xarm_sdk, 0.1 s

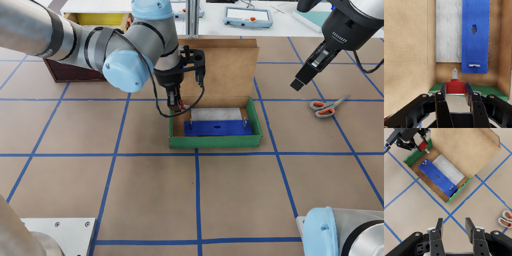R 322 -221 272, 21 14 -97, 73 -68 6, 42. L 435 55 90, 17 -13 -98, -99 -2 -17, 36. Camera -78 32 577, 65 -3 -76, -2 -100 2
right.set_servo_cartesian([321.6, -220.5, 271.5, 176.2, -14.3, 47.7])
right.set_gripper_position(407)
left.set_servo_cartesian([435.3, 54.9, 90.4, -170.2, -7.5, -89.9])
left.set_gripper_position(348)

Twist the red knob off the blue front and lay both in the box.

right.set_servo_cartesian([321.7, -220.5, 271.9, 176.1, -14.3, 47.8])
left.set_servo_cartesian([436.1, 55.5, 87.8, -170.2, -7.6, -89.8])
left.set_gripper_position(2)
